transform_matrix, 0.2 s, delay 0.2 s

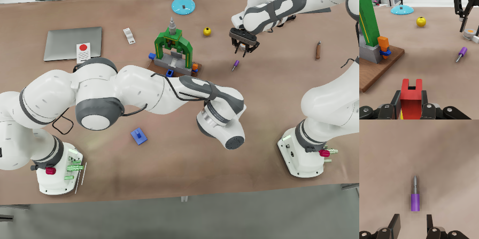R 470 -331 80, -10 8 -99, 57 82 0, 39. L 238 -178 87, 87 0 -50, 0 -100 0, 29. Camera -315 14 1057, 41 -2 -91, -6 -100 -1
right matrix: -0.812 0.574 -0.104 0.470 0.569 0.819 0.075 -0.331 0.128 0.002 -0.992 0.080; gripper: 0.039
left matrix: 0.500 0.004 0.866 0.238 0.005 -1.000 0.002 -0.178 0.866 0.003 -0.500 0.087; gripper: 0.029

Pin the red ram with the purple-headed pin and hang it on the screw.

right matrix: -0.813 0.574 -0.103 0.469 0.569 0.819 0.076 -0.331 0.128 0.003 -0.992 0.073; gripper: 0.038
left matrix: 0.501 0.005 0.866 0.238 0.004 -1.000 0.003 -0.178 0.866 0.003 -0.501 0.087; gripper: 0.000
